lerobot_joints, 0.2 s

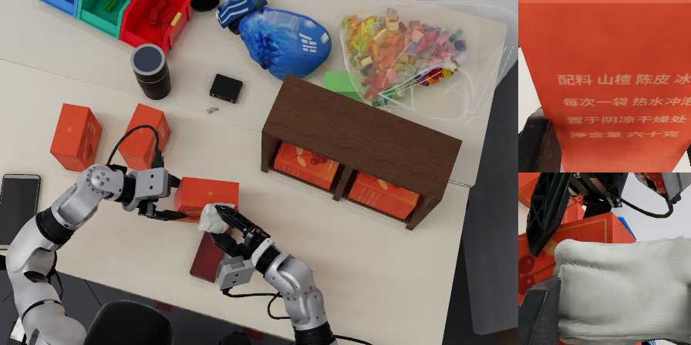R joints -30 -49 11 -18 7 -15 41, 284 -28 202, 36 93 -10, 48 -9 87, 57. L joints -56 51 -23 -6 -35 50 -60, 315 49 138, 21 -81 -55, -97 -26 2, 49. Camera 42 -174 1392, 28 8 -96, 30 -95 0
{"right_j1.pos": -30.4, "right_j2.pos": -49.3, "right_j3.pos": 11.0, "right_j4.pos": -18.1, "right_j5.pos": 6.6, "right_j6.pos": -15.4, "right_j7.pos": 40.8, "right_grip.pos": 69, "left_j1.pos": -56.1, "left_j2.pos": 51.3, "left_j3.pos": -22.8, "left_j4.pos": -5.9, "left_j5.pos": -35.4, "left_j6.pos": 49.9, "left_j7.pos": -59.7, "left_grip.pos": 60}

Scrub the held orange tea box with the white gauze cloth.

{"right_j1.pos": -29.1, "right_j2.pos": -53.4, "right_j3.pos": 8.5, "right_j4.pos": -17.8, "right_j5.pos": 13.3, "right_j6.pos": -13.4, "right_j7.pos": 45.6, "right_grip.pos": 20, "left_j1.pos": -53.8, "left_j2.pos": 51.0, "left_j3.pos": -24.7, "left_j4.pos": -8.9, "left_j5.pos": -28.9, "left_j6.pos": 39.8, "left_j7.pos": -57.0, "left_grip.pos": 8}
